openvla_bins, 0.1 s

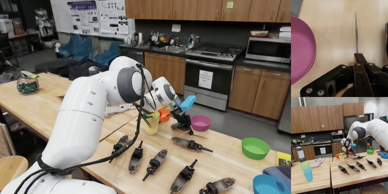R 246 193 1050, 55 83 10, -48 41 -77, 3. Camera 676, -4 -90 -43

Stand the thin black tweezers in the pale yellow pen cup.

128 128 128 128 128 128 0
